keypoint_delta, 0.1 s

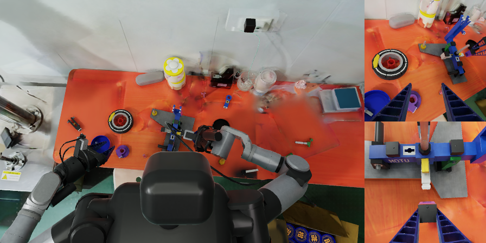R 57 1174 303, -44 85 30, 23 -21 95, 26. L -315 1037 231, 55 50 67, 83 -29 -47, 49. Camera 1244, 0 95 31, 100 0 0

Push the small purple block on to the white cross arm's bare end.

R496501502507495524495506475 L500500500504499498496501502
